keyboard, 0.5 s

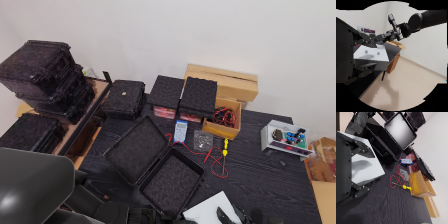R 248 790 67, -43 54 73, 88 45 18, 80. L 99 784 -17, 90 42 -10, -42 85 -31, 63. Camera 861, 0 81 59, 100 0 0

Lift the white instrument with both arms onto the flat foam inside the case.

R> d14 r49 s7 x2 L> d12 r47 s8 k3 e2 x5
